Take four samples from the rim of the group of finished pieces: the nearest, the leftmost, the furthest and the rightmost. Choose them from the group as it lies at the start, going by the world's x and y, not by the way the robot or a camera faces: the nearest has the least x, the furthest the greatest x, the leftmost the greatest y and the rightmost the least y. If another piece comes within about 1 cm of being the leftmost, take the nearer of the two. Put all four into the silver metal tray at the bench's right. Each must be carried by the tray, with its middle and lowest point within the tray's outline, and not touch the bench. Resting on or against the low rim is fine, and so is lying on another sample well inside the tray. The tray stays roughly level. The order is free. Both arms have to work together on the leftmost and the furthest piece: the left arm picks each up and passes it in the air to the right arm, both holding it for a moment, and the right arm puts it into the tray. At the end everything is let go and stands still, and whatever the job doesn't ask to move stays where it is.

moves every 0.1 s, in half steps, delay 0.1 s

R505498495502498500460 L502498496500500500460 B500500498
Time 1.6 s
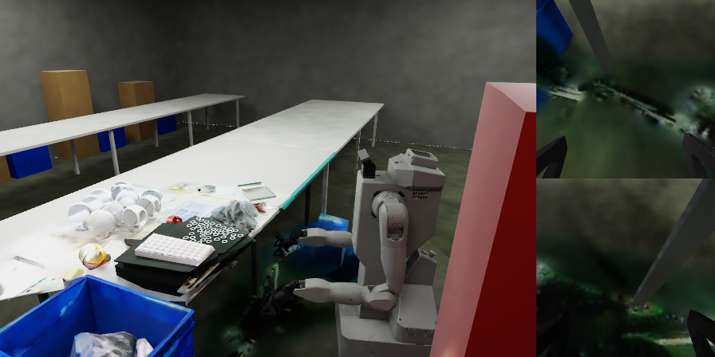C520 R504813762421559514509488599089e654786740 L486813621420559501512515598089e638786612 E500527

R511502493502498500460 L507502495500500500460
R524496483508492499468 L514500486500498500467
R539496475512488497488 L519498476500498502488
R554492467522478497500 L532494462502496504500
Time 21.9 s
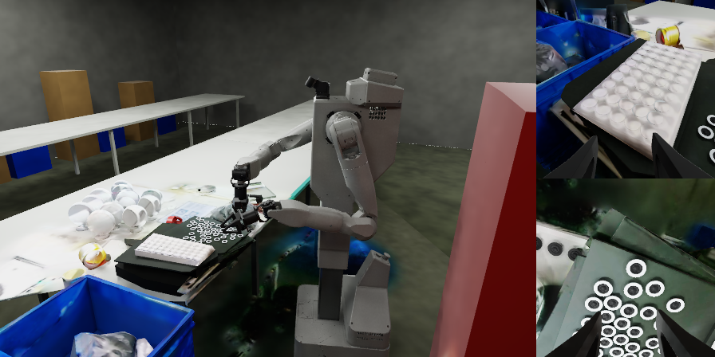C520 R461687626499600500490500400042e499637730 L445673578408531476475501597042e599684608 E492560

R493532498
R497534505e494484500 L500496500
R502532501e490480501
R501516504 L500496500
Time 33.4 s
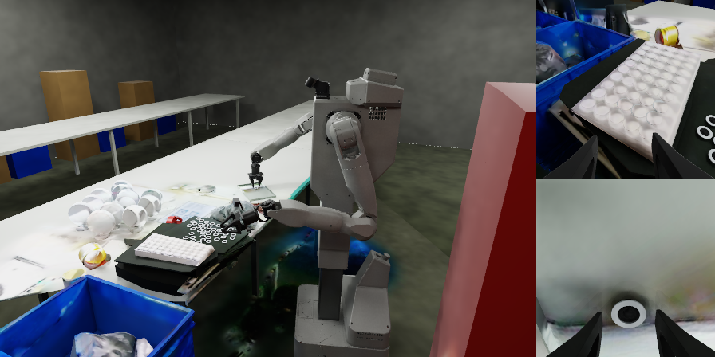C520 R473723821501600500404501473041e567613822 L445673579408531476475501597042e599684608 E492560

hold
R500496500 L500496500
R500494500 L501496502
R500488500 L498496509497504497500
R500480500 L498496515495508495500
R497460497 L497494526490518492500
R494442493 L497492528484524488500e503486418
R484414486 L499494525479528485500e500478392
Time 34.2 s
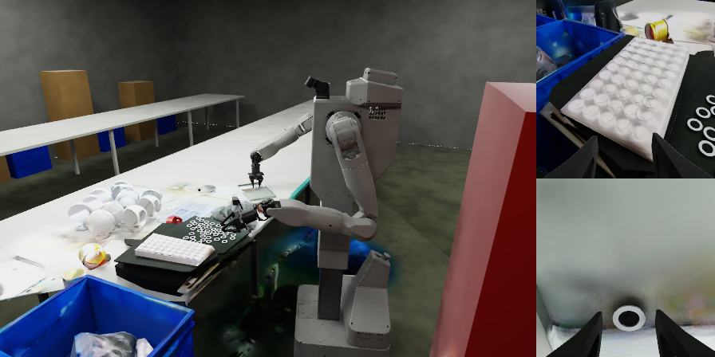C520 R474720819503600500404502471041e567612822 L444674583408534482483505598042e599684603 E492560

R476398473 L497492526477534483500
R464394443501498504500 L497494526474536482500
R455398425 L498494523474538482500
R449410404499496502500 L498494521474538480500e470448365
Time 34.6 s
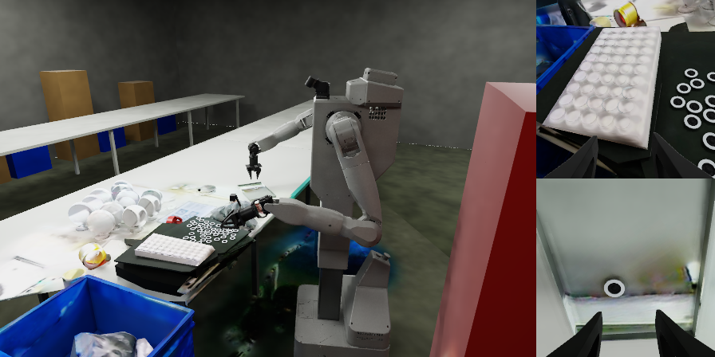C520 R470702812502600501404502472041e568607824 L444674589410543497506519598042e597679582 E492560

R443420391499494502500 L499496519472540481500e460438360
R437432376499492502500 L498496523469544479500e450426354
R436438372499492502500e432522473 L498498523469546477500e440414348
R434444373499492502500e427526466 L498498523466548474500e427400346
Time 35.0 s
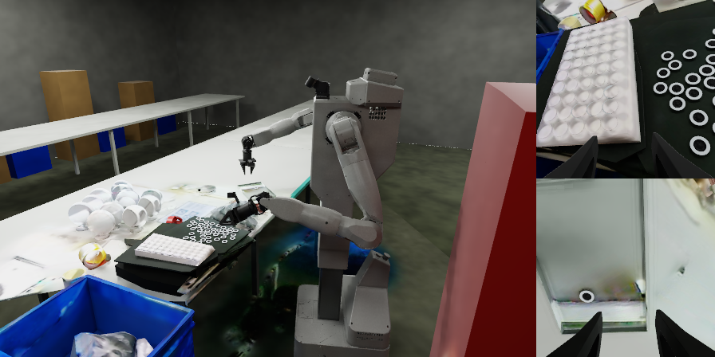C520 R459688792502600501405502470041e560607821 L444673593415552510529530591042e592672563 E492560

R438454372499492502500 L498498523464552473500e414384343
R446468370499492498500 L498498521464554473500e399370343
R442464369498490501500 L498498521461558471500e388354346
R433458367499490502500 L499500521458560468500e377340351
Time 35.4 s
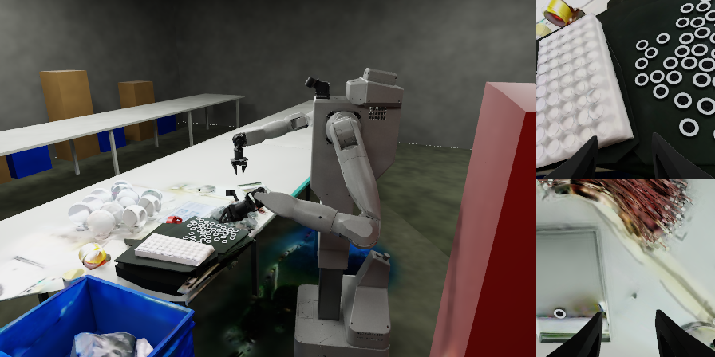C520 R448680767502600501406502466041e544612814 L443674597423561519549537579042e584661546 E492560

R430458372499492502500 L499502521456564466500e364326359
R431462369501492502500 L500500516453566465500e353318372
R435468366501492502500 L499498513451568464500e347318388
R434472365499492502500 L498498507449570464500e346326407
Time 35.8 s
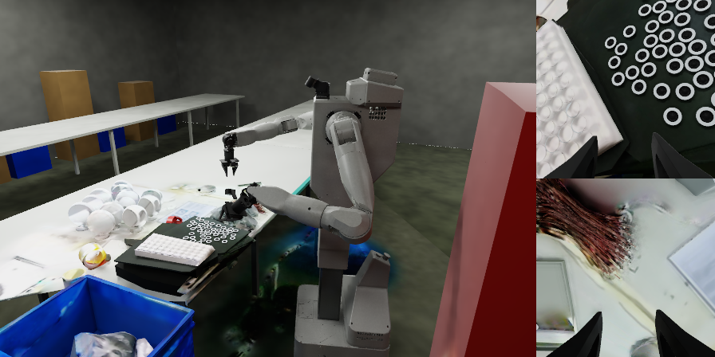C520 R436674743501600500408501461041e527614801 L444676603436572527570538561042e571648533 E492560

R434478363499492502500e405482410 L496496499447570465500e349342431
R434484363501492502500e405476402 L494494493445570465500e354364453
R431478359501492502500 L496498493444572463500e358386472
R427480354499494502500e413484379 L496502493442574462500e358406489
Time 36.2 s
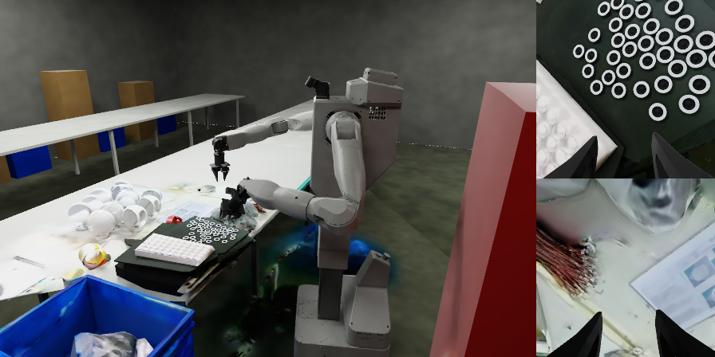C520 R425673720501600502410502457041e510614785 L444677608451582530585537538042e558637527 E492560

R428490348501494502500e416482367 L496504493439578459500e357424506
R429504345501494502500e421486356 L496508493437582457500e352438520
R428514341500494500500e428492341 L494510493432586456500e349452533
R434530348500494500500e440498340 L494518491430590455500e347464546
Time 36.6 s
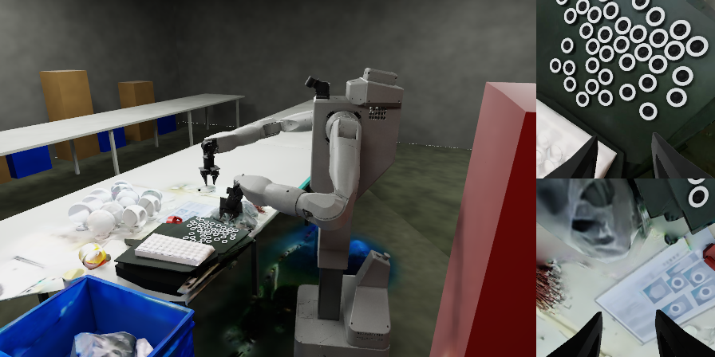C520 R413672699500600501411500455041e498613766 L444679612464588530593532517042e548633527 E492560

R437544353500494500500e451504335 L492524492427592453500e343472557
R447556375e465512350 L491534490428590455500e349478564
R459566393e478518365 L489542491428588457500e355484568
R475572424e490524395 L489550489436578462500e370486564
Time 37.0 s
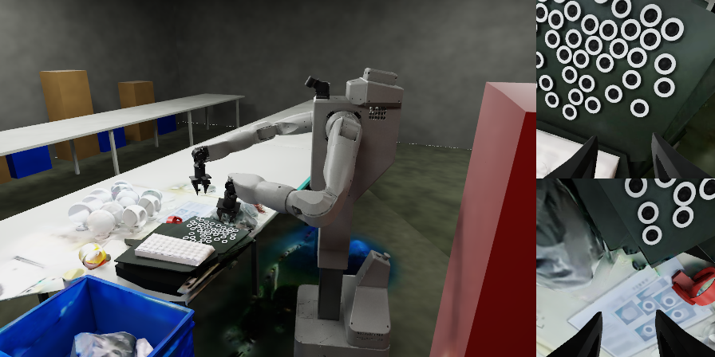C520 R404679681499600502411500454041e491614746 L445683614479595524597523492042e539632530 E492560

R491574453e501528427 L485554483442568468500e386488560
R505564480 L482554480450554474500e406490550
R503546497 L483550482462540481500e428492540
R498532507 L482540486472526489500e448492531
